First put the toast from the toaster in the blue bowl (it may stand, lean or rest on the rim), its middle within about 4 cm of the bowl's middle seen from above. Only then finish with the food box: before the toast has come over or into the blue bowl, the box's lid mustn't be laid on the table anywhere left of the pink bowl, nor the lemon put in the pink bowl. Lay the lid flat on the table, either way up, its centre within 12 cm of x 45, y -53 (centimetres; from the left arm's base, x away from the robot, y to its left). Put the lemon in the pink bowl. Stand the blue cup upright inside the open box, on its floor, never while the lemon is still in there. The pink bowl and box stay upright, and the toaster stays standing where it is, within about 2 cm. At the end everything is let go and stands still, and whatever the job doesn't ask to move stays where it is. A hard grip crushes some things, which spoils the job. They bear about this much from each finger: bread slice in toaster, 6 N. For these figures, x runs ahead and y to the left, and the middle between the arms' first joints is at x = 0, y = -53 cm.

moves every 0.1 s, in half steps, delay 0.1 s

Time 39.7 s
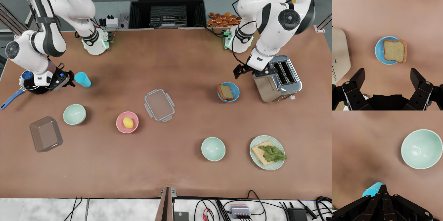C571 R354724369512599507426514434000e362595463 L596698365500600500401500483088e614595479

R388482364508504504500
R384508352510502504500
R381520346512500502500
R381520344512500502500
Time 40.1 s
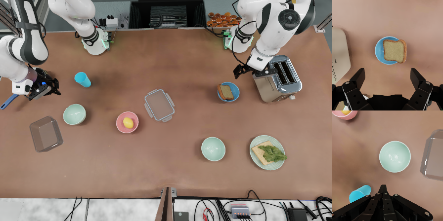C571 R341718350511599504422511438000e359597452 L596698365500600500401500483088e614595479

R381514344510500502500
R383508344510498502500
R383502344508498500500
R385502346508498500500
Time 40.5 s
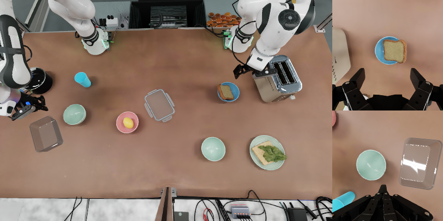C571 R328720330511599505421512440000e353604432 L596698365500600500401500483088e614595479

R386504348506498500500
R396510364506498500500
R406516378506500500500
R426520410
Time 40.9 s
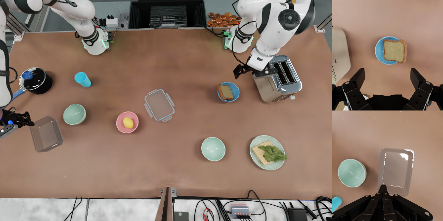C571 R314720309511599506419512442000e346618413 L596698365500600500401500483088e614595479

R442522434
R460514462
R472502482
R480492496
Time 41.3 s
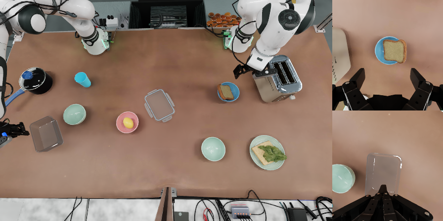C571 R306725296510599507419512442000e341633402 L596698365500600500401500483088e614595479

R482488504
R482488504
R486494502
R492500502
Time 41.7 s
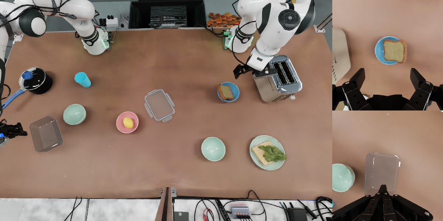C571 R305723296511599508419514443000e340635401 L596698365500600500401500483088e614595479

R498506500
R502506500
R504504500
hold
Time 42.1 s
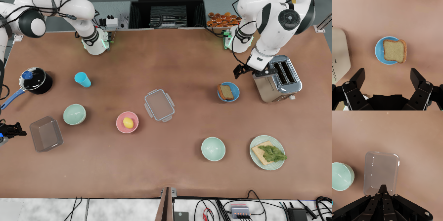C571 R304724296511599508420514442000e339636401 L596698365500600500401500483088e614595479

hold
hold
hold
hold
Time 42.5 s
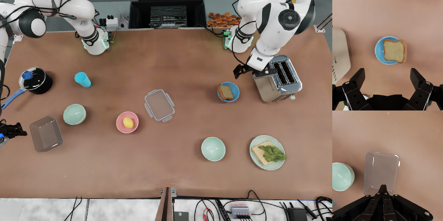C571 R304724296511599509420514442000e339636401 L596698365500600500401500483088e614595479

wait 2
R506498512
R512498526
R528498556
R542498588
R560496630
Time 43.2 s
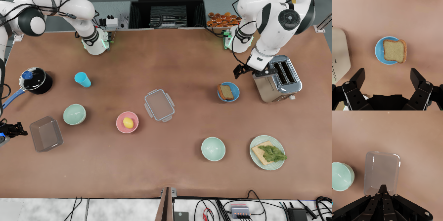C571 R305724298511599508420513442000e340633403 L596698365500600500401500483088e614595479

R577492662
R587490688
R593492702
R593494708
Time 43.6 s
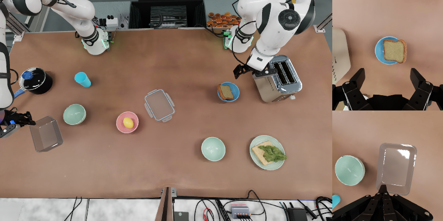C571 R313724314511599509420514442000e345617415 L596698365500600500401500483088e614595479

R591496708498504500500
R589498704
R587500700
R587500696498506502500
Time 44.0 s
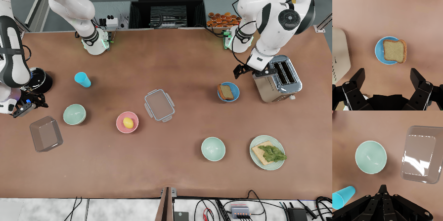C571 R325723340512599510421515441000e352603435 L596698365500600500401500483088e614595479

R587500694498506502500
R585506688496506502500
R583512682496506502500
R573526660494506502500
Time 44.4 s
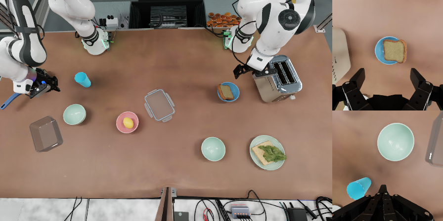C571 R337724365512599511421516441000e359596455 L596698365500600500401500483088e614595479

R562536638494508502500
R544542596494508502538
R530542564494508500538
R518530536496508500537
